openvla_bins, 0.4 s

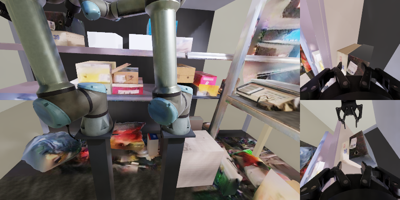R -509 -493 774, -68 19 71, -2 -97 25, 72. L -754 -500 752, 27 14 95, -8 -98 17, 71. Camera -2, 5 -93 -36

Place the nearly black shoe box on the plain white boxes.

124 129 128 128 129 128 209 123 128 127 130 129 133 208
